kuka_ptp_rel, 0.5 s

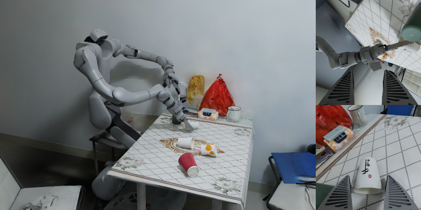R joints -43 -12 -60 -81 72 -49 -26, 557 193 38, 40 51 -76, 60 -77 -21, 101. L joints 131 72 -35 -102 98 -31 54, 425 247 265, 44 -85 -29, 61 52 -60, 84. Camera 1008 -1664 878, -33 88 -34, 94 35 0

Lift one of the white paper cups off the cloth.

R: PTP_REL {A1 -0.04, A2 -0.05, A3 -0.02, A4 -0.13, A5 0.00, A6 0.04, A7 -0.06}
R: GRIP(87.9)
L: GRIP(85.1)
